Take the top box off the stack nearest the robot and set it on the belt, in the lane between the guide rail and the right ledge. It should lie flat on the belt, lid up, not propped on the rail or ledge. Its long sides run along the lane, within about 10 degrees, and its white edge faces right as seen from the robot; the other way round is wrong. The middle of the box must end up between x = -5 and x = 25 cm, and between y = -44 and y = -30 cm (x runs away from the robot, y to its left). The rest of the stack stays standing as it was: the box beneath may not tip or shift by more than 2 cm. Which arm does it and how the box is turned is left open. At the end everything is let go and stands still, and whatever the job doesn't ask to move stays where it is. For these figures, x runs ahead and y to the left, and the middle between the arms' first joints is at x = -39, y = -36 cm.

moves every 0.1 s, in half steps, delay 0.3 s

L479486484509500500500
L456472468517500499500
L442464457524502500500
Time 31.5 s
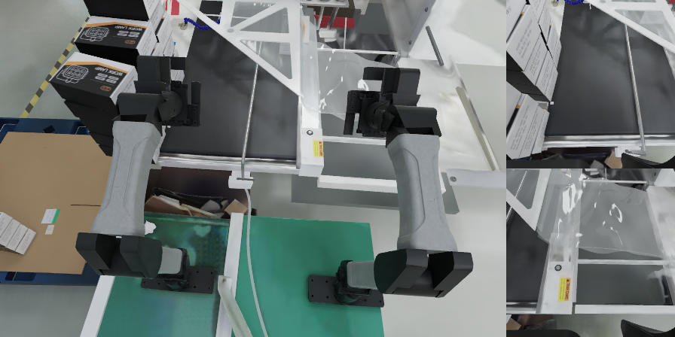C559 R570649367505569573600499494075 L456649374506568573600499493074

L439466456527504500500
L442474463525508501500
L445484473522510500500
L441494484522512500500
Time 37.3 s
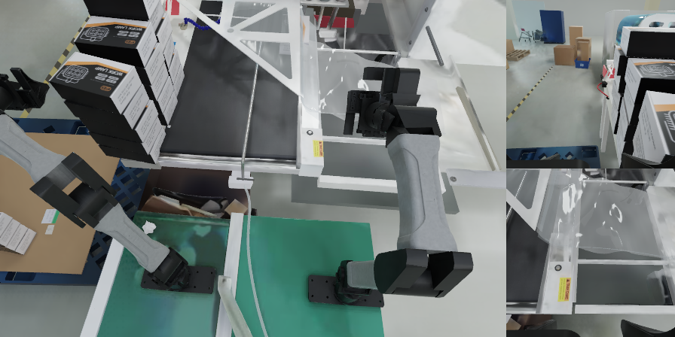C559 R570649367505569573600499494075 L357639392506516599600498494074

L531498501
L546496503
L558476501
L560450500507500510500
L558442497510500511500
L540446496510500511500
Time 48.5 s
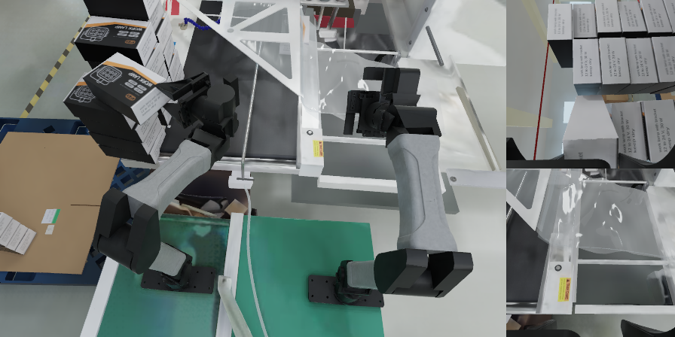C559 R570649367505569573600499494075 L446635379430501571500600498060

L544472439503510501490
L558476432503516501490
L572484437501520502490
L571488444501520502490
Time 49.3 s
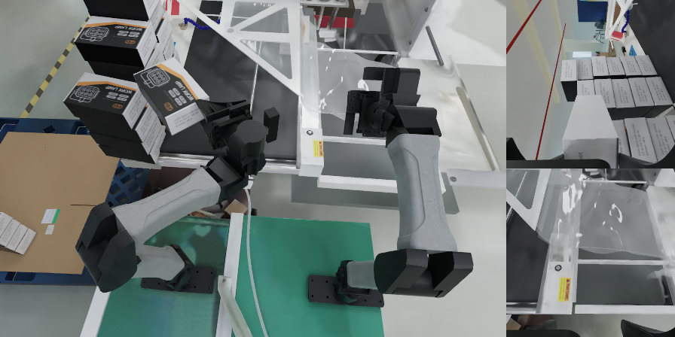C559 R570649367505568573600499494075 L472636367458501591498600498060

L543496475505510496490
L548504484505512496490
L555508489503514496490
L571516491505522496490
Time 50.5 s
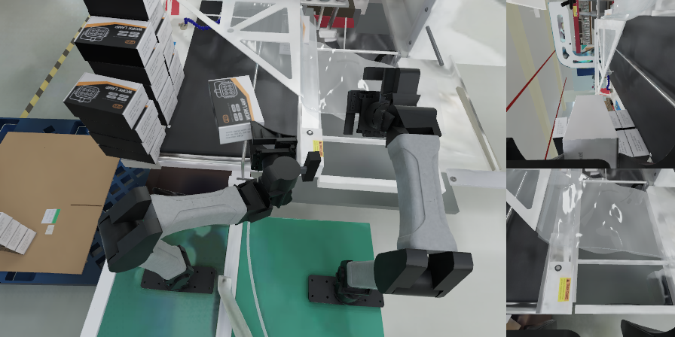C559 R570649367505568573600499494075 L503652366496505600493600495060

L552506502507516492490
L550510503506516490490
L547512506509516487490
L555522513509518487490
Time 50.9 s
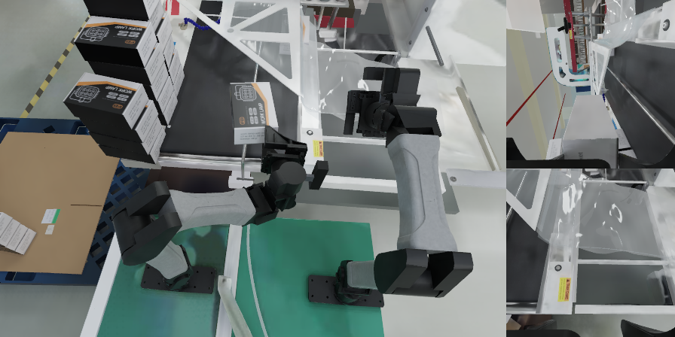C559 R570649367505568573600499494075 L512659368507507599492599494060

L539510508508512489490
L528514507510508489490
L514512511513504485490
L511520515512500483490
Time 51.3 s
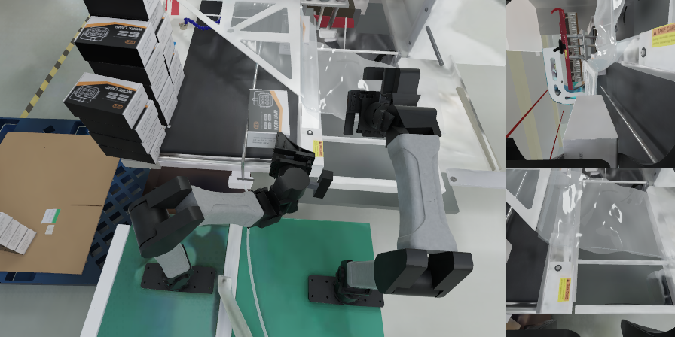C559 R570649367505568573600499494075 L520669370519510598490599492060

L508514512512498488490
L505502506513498485490
L503486501514496482490
L500482500516494481490
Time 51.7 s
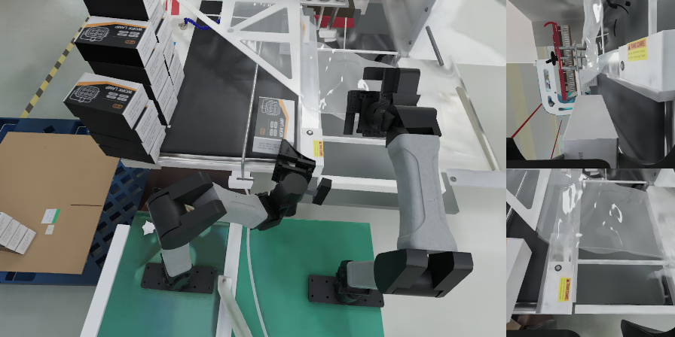C559 R570649367505568573600499494075 L522680372524512596489599491060

L500480500515492484490
L498480501513492485490
L496474502514492487490
L496472500514492487490
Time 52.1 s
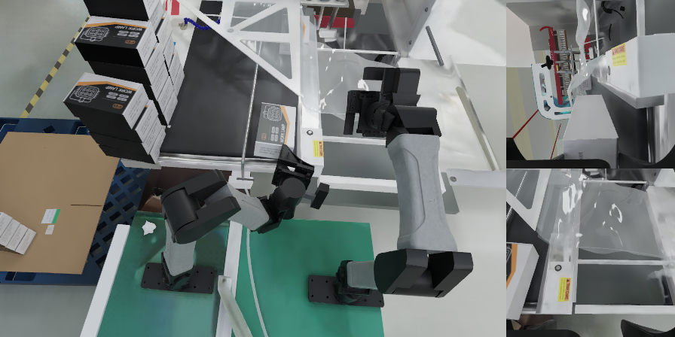C559 R570649367505568573600499494075 L523685372526511596491599491060

L496472500514492487490
L495476498512490488490
L496476497512490488490
L495470498513490489490
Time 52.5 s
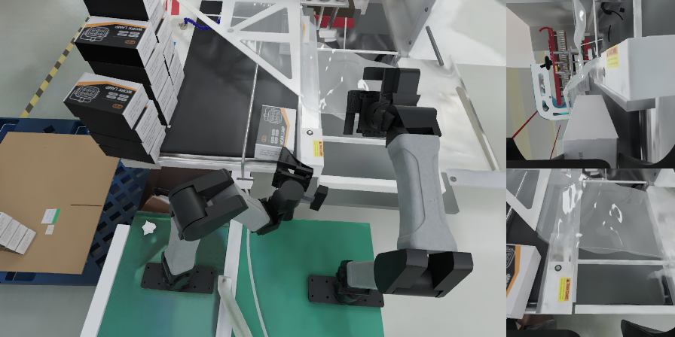C559 R570649367505568573600499494075 L523688372527510596492599492060

L495464498513490489490
L495460498513490489490
L495458498512490488490
L495460498513490489490
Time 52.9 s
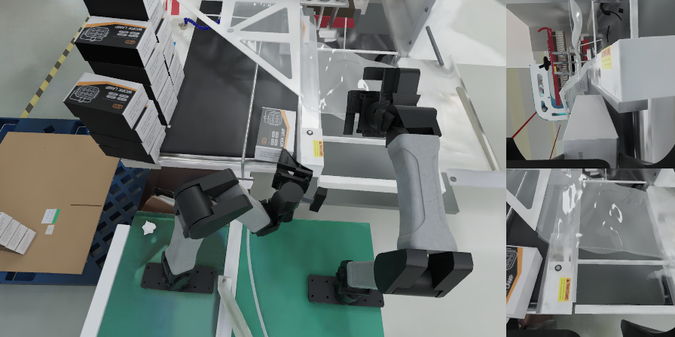C559 R570649367505568573600499494075 L523690372527510596492599492060

L495460498513490489490
L495464498511490490490
L496470500508492494490
L500478500505494496490
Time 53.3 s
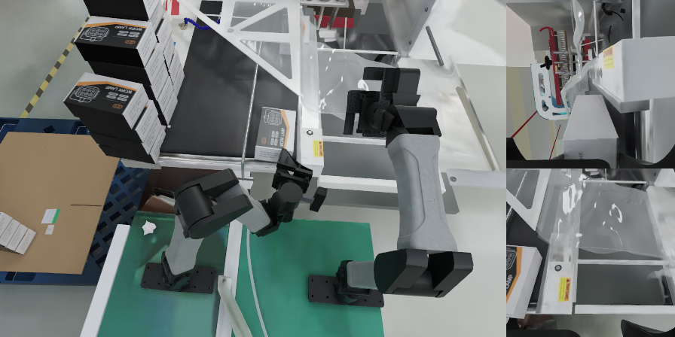C559 R570649367505568573600499494075 L523689373526508596494600493060

L504484500
L506488499
L505494497
L504498498
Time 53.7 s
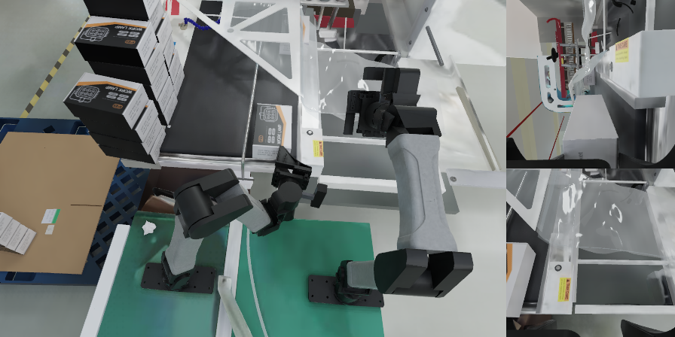C559 R570649367505568573600499494075 L522686373521504598497600497060

hold
hold
hold
L502516499503502501490
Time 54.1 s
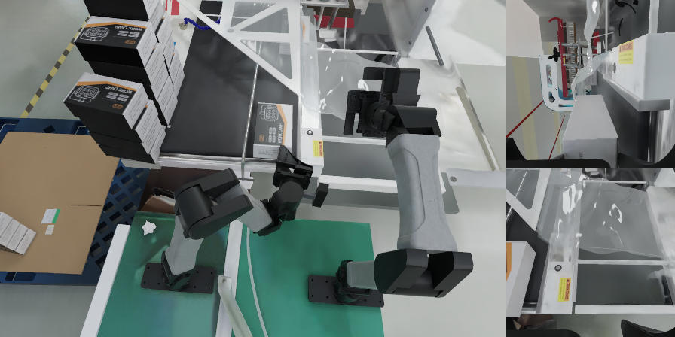C559 R570649367505568573600499494075 L522685373522503598497600497060

L502532499
L502546499
L502558499
L501552497
L498542496
L498534496
L496532497
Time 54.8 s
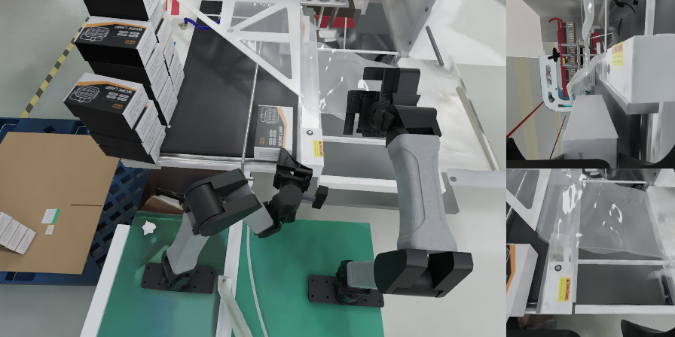C559 R570649367505568573600499494075 L523691373522503598497600498060

L496534495
L496534495
L496536495500502504514
L496540495500502504515
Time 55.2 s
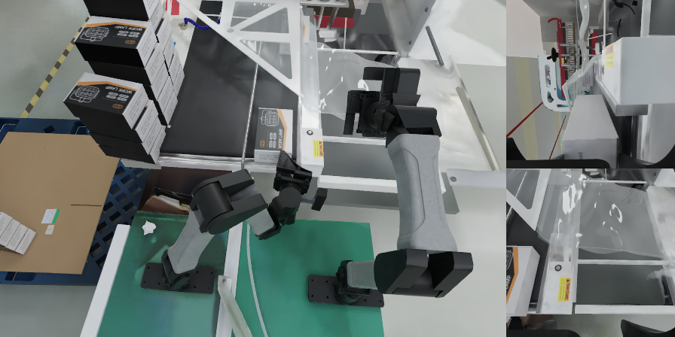C559 R570649367505568573600499494075 L523693373522502598499600499060

L496534495500502504513
L496534495
L494532496496502506500
L494532496495502507500
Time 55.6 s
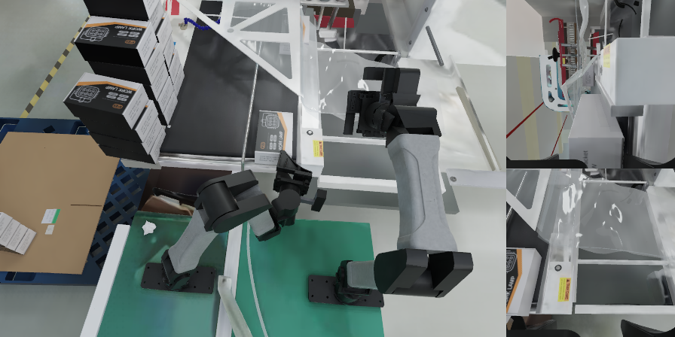C559 R570649367505568573600499494075 L523694373522500598499600501075

L494536496495502507500
L494536496493502508500
L494534496495502507500
L495526498495502504500
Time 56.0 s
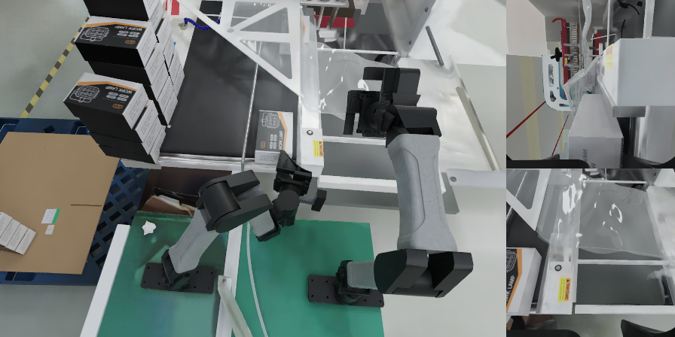C559 R570649367505568573600499494075 L523693373522498598500600502074

L500516500
L500506500
L500504500
L498506501
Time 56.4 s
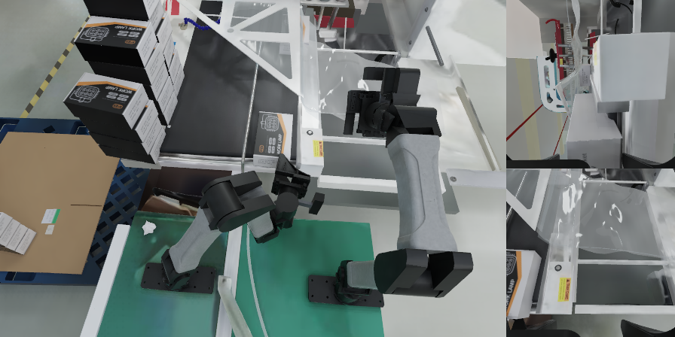C559 R570649367505568573600499494075 L523697372523501597497600500074

L498506501
L498504501
L498504501
L498504501
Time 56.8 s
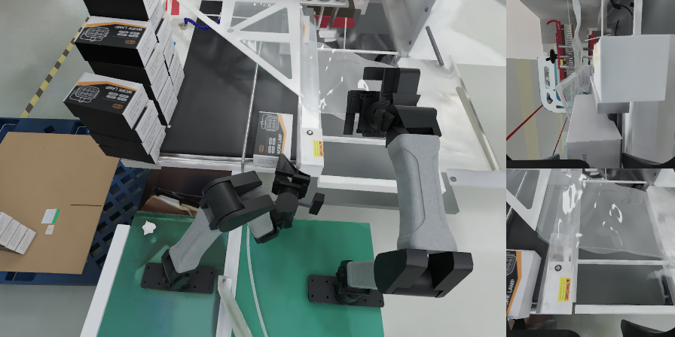C559 R570649367505568573600499494075 L523697372523501597498600500074

L498504501
L498504487497500504500
L500502476495500504500
L497500457493498503500
L498492441494498501500
